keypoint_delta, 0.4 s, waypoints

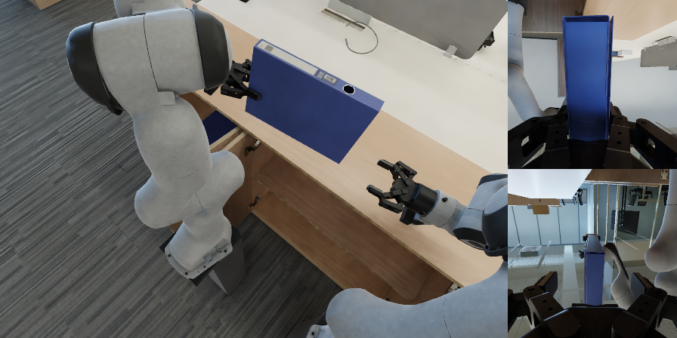R 336 716 392, -86 -12 50, -50 -1 -86, 85. L 14 590 588, 84 12 -53, 53 0 85, 36. Camera 1278, 0 87 50, 100 0 0

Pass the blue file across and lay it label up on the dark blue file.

R501501500499500500500500499 L392516533502500528549506585
